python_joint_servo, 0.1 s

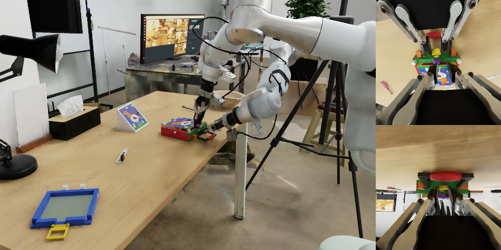R joints 16 74 -82 100 -75 -23 -85, 576 -2 26, 85 -11 -51, 12 99 0, 27. L joints -43 -75 87 -78 12 -29 58, 592 11 67, 27 -2 -96, 9 100 0, 22. Camera 121 1120 484, 40 -86 -33, -91 -42 0
right.servo_j([0.280, 1.296, -1.425, 1.746, -1.304, -0.404, -1.480])
right.gripper.move(0.027)
left.servo_j([-0.749, -1.305, 1.519, -1.362, 0.211, -0.511, 1.014])
left.gripper.move(0.022)

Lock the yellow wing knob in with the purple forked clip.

right.servo_j([0.280, 1.292, -1.427, 1.744, -1.305, -0.405, -1.480])
right.gripper.move(0.017)
left.servo_j([-0.749, -1.234, 1.520, -1.386, 0.245, -0.509, 1.021])
